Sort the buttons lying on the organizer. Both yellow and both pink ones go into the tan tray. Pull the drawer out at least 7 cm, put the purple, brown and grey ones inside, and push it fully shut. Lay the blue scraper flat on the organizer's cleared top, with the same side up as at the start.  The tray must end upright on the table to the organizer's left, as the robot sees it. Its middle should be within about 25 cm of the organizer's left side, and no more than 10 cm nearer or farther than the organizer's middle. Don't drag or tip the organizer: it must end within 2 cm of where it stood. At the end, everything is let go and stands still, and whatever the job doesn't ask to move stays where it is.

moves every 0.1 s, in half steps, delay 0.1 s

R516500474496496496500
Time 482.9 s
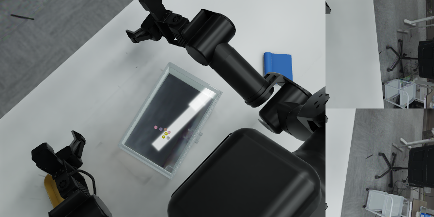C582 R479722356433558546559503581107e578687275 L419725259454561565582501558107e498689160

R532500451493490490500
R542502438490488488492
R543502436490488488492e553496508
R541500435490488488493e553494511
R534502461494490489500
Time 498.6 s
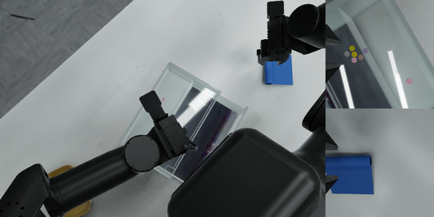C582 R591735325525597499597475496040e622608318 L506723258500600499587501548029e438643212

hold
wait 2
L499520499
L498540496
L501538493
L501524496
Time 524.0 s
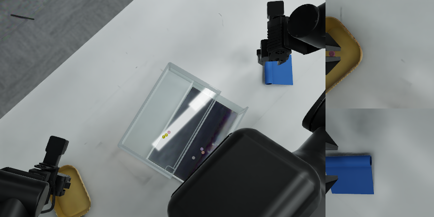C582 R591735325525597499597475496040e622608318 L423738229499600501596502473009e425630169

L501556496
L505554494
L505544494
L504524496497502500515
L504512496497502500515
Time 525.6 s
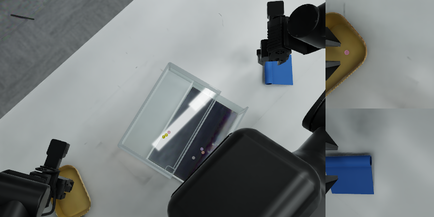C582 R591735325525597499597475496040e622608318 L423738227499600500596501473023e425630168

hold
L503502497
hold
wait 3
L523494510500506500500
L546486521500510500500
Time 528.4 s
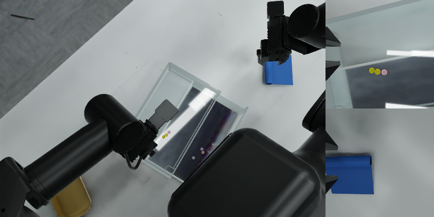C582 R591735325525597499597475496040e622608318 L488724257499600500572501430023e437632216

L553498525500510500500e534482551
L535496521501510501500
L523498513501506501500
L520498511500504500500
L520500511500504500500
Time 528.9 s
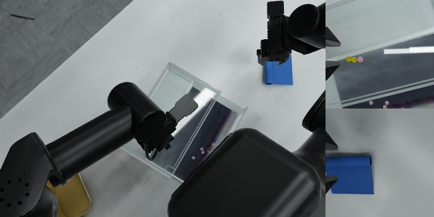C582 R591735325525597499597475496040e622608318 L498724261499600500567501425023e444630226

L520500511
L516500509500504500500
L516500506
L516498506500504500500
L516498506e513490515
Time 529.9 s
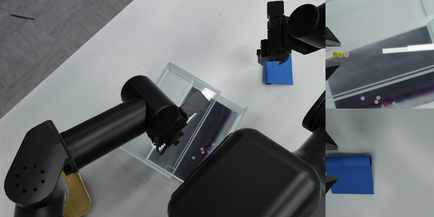C582 R591735325525597499597475496040e622608318 L504723264499600500564501423023e449630231

L501520499
L501540496
L504538493
L504524493
L503514497
L503512497
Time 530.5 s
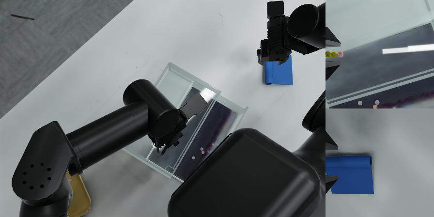C582 R591735325525597499597475496040e622608318 L504730264499600501564501423023e450633231

L503508500
L503506500
L501502499500502500476e501512496
L501502499500502500476e498512496
L503502497499500499486
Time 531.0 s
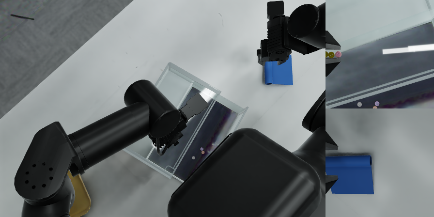C582 R591735325525597499597475496040e622608318 L504731264499600501563501422011e451634231

L503502497500500500491
L501502499500500500491
L501502499500500500491
L501498499
L501492499
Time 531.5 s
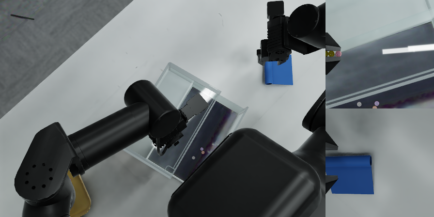C582 R591735325525597499597475496040e622608318 L504731264499600501563501423009e451634231

L501466499
L497442503
L495458509
L495484509
L496498502
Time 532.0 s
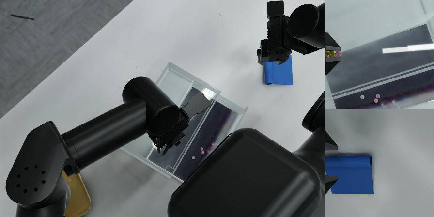C582 R591735325525597499597475496040e622608318 L505724263499600500563501423009e449631231

hold
hold
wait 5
L474500487
L449500472500496500491
L435500461499494499491
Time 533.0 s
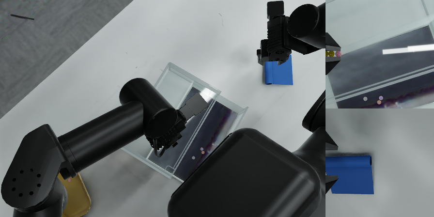C582 R591735325525597499597475496040e622608318 L502723262499600501563502423009e447631228

L435500461
L435500461500494500491
L435500461499494501491e458472448
L433502460e461468448
L431500463500496500491
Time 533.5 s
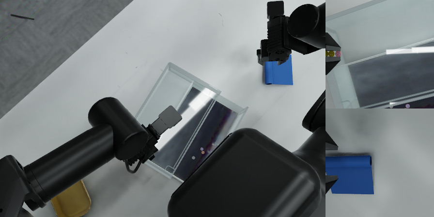C582 R591735325525597499597475496040e622608318 L486724253499600501566501425009e435627215

L432502461500494500491
L435502461500494500491
L436504460499494499491
L436506460499494499491
L435508461
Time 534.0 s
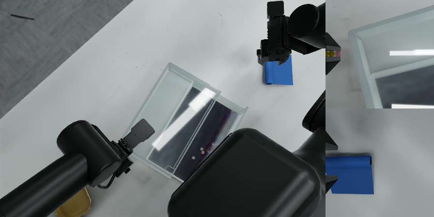C582 R591735325525597499597475496040e622608318 L469724244500600501569501427009e427622199

L436508460499494501491
L436510460499494501491
L436514460500494500491
L436514460
L436514460499494499491
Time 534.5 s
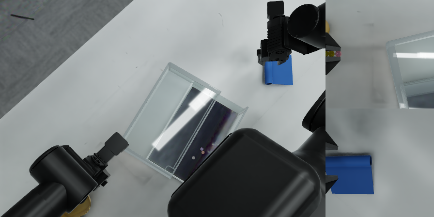C582 R591735325525597499597475496040e622608318 L453727235499600501571502430009e424618184

L436514460499494499491
L433516460499494501491
L436518460499494501491e501504446
L438520461500494500491e502508448
L440524458499492499491
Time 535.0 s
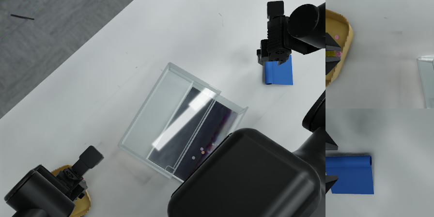C582 R591735325525597499597475496040e622608318 L437731227499600501573502432009e423617172

L451542465499494499491
L462558476
L482548478
L497548486
L500554497
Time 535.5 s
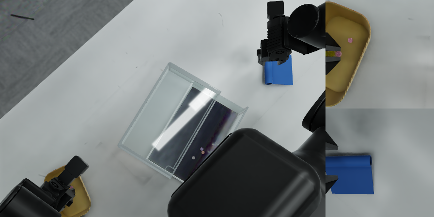C582 R591735325525597499597475496040e622608318 L427741221499600501576502435009e424620168

L504552496
L507542496
L506524497499500499514
L504510498499500499509e501514499
L503502500499500499507e501508496
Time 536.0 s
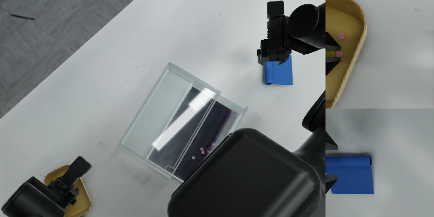C582 R591735325525597499597475496040e622608318 L427750220499600501575501434014e424626172

L504502498
L503502497
hold
L501474499
L501446499
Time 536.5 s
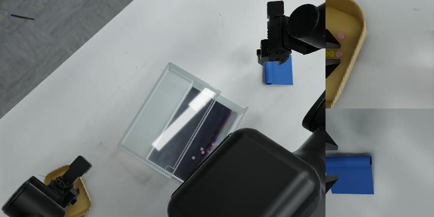C582 R591735325525597499597475496040e622608318 L427749220500600500575500434017e424626171

L496430504
L495428506
L495456506
L495484506
hold
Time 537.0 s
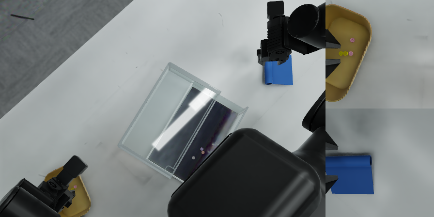C582 R591735325525597499597475496040e622608318 L427737221500600500575500434017e424619166

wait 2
L528492502499498499500
L558486505496496499500
L548490510
L550490511498502496500
L561486508496498496500
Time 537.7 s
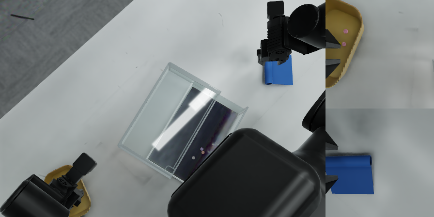C582 R591735325525597499597475496040e622608318 L435735221501600498577498436017e424619168

L577482511494500495500
L548490510
L547492508498500496500e502518513
L560488506496496496500
L577484511496498493500
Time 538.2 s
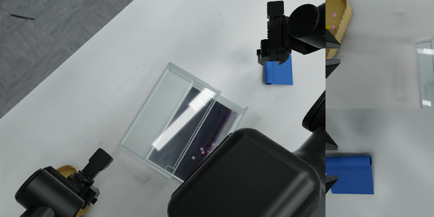C582 R591735325525597499597475496040e622608318 L449731222504600494578493438017e424622173

L547490511
L547490508498500496500
L561488508496498496500
L575484513496500496500
L547492511
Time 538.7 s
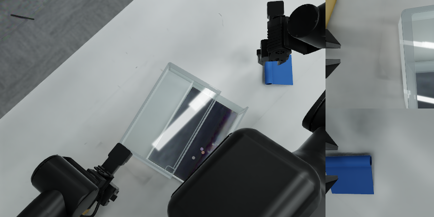C582 R591735325525597499597475496040e622608318 L464728224508599490579488440017e424626180

L547494508498500496500
L560490506496498496500
L574488511494498495500e511506559
L546494510e507492545
L540496510499500499500
